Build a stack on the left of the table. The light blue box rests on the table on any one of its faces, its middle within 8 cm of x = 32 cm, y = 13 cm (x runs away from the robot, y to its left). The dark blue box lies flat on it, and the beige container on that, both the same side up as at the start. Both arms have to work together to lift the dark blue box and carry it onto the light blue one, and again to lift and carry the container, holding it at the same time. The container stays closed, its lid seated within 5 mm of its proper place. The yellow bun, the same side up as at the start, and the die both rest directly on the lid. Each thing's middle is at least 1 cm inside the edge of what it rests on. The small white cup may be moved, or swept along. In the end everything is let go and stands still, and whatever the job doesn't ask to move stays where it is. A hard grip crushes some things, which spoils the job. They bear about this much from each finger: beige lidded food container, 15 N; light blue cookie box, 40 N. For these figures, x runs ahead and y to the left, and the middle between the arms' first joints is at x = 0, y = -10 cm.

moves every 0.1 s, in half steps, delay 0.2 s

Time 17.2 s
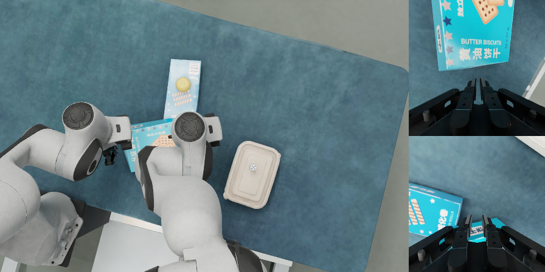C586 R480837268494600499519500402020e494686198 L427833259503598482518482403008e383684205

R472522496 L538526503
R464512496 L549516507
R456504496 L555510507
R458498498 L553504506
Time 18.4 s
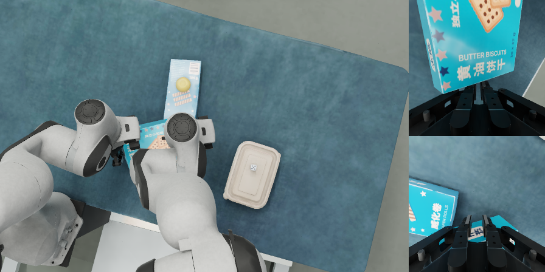C586 R476835267494600497517498401020e493686197 L431833258502597476519476405008e386684209

R457444494 L549444517509506496500
R456464490 L549460515507504496500
R456474488 L548470513505504497500
R456476488 L548472511505504497500
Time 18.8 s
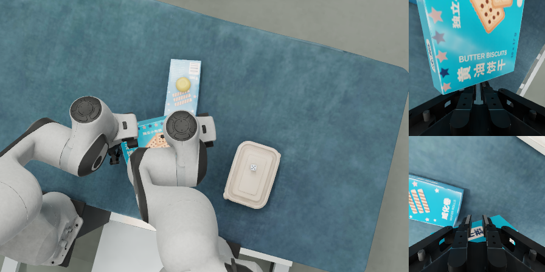C586 R476828268494600498517499401020e494684188 L431826259502598478518478404008e382684201

R456476488 L548472511505504497500
R456476488 L548472511505504497500
R456476488 L548472511505504497500
R449478494500502500500 L542472519503506497500
R440480500498504499500 L533474525501508498500
R419486513492508500500 L511480545497512497500
R400492528487512499500 L491486564493514496500
R404494529487510499500 L496488561492514494500
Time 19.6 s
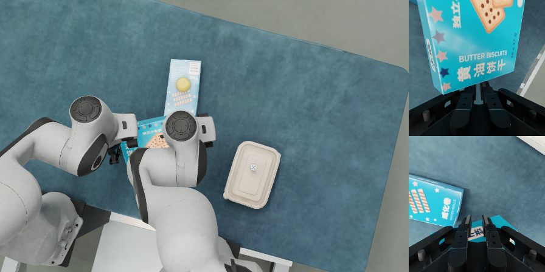C586 R475828268494600498516499401020e494684189 L430826260501598478518478404008e382684202

R398502537485510499500 L491494566488516495500
R397510541485510497500 L488502571486518495500
R390512547483512498500 L483504576483520496500
R404508539487508497500 L499504564486516495500
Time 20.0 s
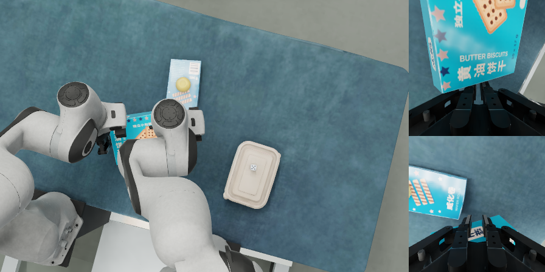C586 R467828272493599492510493401020e492685195 L421826267501597474513474404008e382684207

R403510542487510497500 L495506565485516495500
R399510543485510497500 L492508568485518495500
R390508547485512497500 L483508574483520496500
R403502542489510496500 L494506561487516497500
